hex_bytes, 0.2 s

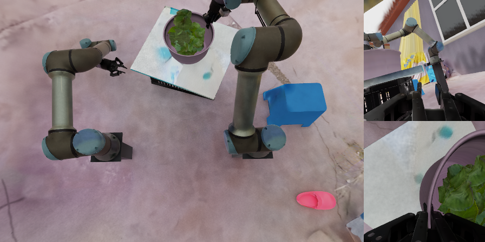R 153 990 851, -24 96 -14, -86 -28 -44, 4. L -395 1183 666, 89 -22 -40, -34 27 -90, 29. Camera 1465, 0 97 25, 100 0 0

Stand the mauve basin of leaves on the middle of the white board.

8017FE806800800800FFE800800800800800800AB4
